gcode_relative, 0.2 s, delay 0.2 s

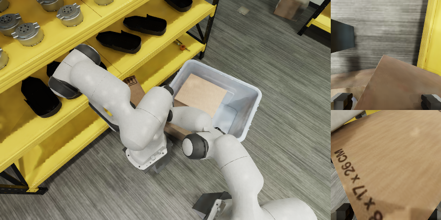R 186 499 241, -25 43 -87, 87 50 -1, 76. L 66 563 228, 23 -2 -97, -2 100 -3, 76. Camera -146 26 1377, 31 29 -91, 68 -73 0

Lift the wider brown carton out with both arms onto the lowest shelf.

T1 G91 G1 X13.5 Y-15.6 Z23.8 A-0.1 B0.0 C0.0 S76.0
T2 G91 G1 X7.7 Y1.6 Z0.9 A-0.5 B0.1 C2.4 S75.2
